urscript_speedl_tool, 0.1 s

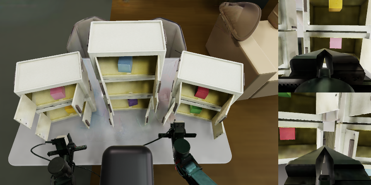R 184 812 326, 2 23 97, -100 4 1, 0. L -331 836 261, -17 21 96, -98 2 -18, 0. Camera 1063, 1 85 52, 100 -1 0

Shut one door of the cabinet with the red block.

speedl(in_tool([-0.049, 0.049, 0.164, 0.29, 0.00, 0.00]), a=5) # right
rq_move(255) # right
speedl(in_tool([0.016, 0.128, 0.071, -0.07, 0.02, -0.03]), a=5) # left
rq_move(255) # left
